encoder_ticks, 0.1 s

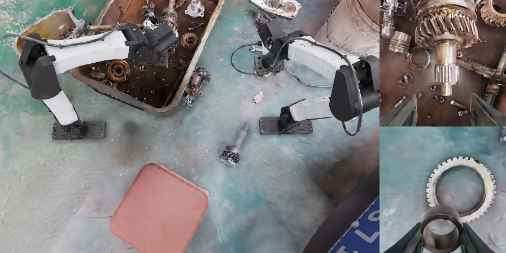R joints 23 74 41 -46 5 20, 220 -323 52, 21 0 -98, 5 -100 1, 38. L joints -62 103 82 -53 -22 -51, 242 86 124, 45 -5 -89, -13 -99 -2, 54. Camera -240 -30 894, 27 0 -96, -2 -100 -1
2309,2893,2515,1528,2101,2271,38,1346,3219,2977,1448,1796,1473,54

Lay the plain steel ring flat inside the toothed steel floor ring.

2267,2921,2534,1556,2085,2208,31,1346,3219,2977,1448,1796,1473,55
